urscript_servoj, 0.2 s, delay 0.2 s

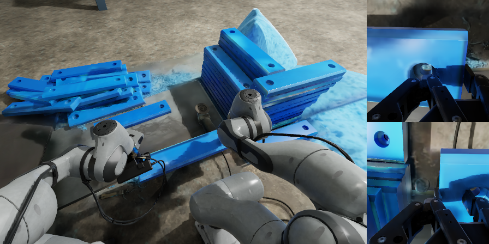R joints 4 -50 -43 -167 -43 131 -7, 298 -459 189, 19 -9 -98, -8 99 -10, 34. L joints -26 -31 -21 -161 -22 136 -34, 254 0 181, 2 -12 -99, -10 99 -12, 35. Camera -129 -79 944, 59 -19 -78, -30 -95 0
servoj([0.0663, -0.8642, -0.7577, -2.9152, -0.7461, 2.2940, -0.1285]) # right
rq_move(157) # right
servoj([-0.4506, -0.5415, -0.3727, -2.8153, -0.3851, 2.3726, -0.5915]) # left
rq_move(152) # left

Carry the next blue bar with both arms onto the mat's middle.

servoj([0.2159, -0.7210, -0.7503, -2.8700, -0.7215, 2.3853, -0.0058]) # right
rq_move(254) # right
servoj([-0.3814, -0.4713, -0.3029, -2.7982, -0.3428, 2.4038, -0.4971]) # left
rq_move(255) # left
